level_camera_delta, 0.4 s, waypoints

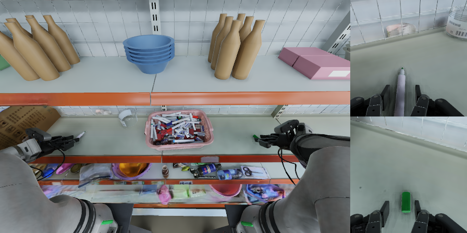R 477 595 409, -31 71 64, 90 0 44, 45. L -585 597 413, 32 55 77, 92 1 -39, 45. Camera 622, 0 71 70, 100 1 0

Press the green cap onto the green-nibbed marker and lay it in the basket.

R500512513501501501501 L500510510498499499499
